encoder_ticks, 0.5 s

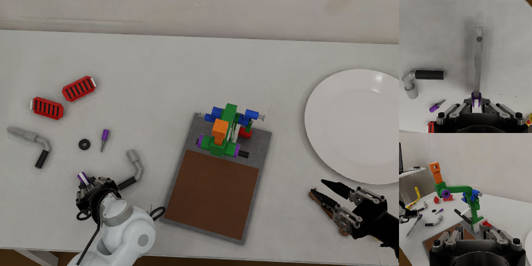R joints -52 -3 -25 113 74 20 -20, 417 -209 220, 59 72 -36, 72 -67 -16, 32. L joints 61 -71 -2 -98 125 -13 75, 454 293 30, 52 50 -69, -67 74 2, 18. Camera 113 -1 1092, 42 3 -91, 8 -100 0
1452,2015,1764,3331,2884,2273,1825,32,2746,1241,2027,938,3475,1902,2897,18

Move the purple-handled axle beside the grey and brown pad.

1452,2015,1764,3331,2884,2273,1825,33,2756,1225,1994,885,3484,1848,2918,0
